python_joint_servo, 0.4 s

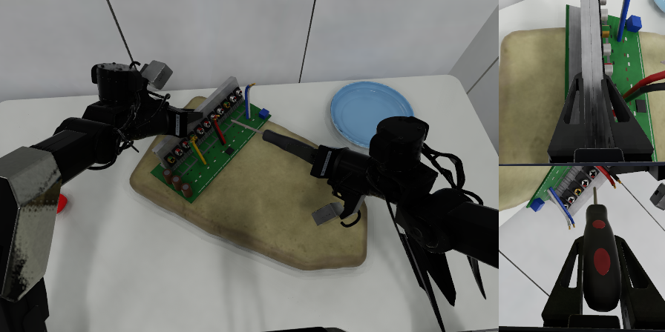R joints 25 95 -48 -25 21 -140, 353 -98 162, 62 70 -35, -31 64 71, 26. L joints -18 123 -91 3 -31 -3, 485 85 106, 49 -70 -52, -62 -70 35, 16. Camera 62 6 646, 48 -4 -88, -7 -100 0
right.servo_j([0.432, 1.652, -0.829, -0.443, 0.372, -2.436])
right.gripper.move(0.026)
left.servo_j([-0.321, 2.153, -1.580, 0.046, -0.540, -0.054])
left.gripper.move(0.016)

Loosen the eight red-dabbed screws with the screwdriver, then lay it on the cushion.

right.servo_j([0.551, 1.642, -0.847, -0.387, 0.300, -2.225])
right.gripper.move(0.000)
left.servo_j([-0.325, 2.161, -1.605, 0.092, -0.550, -0.042])
left.gripper.move(0.000)
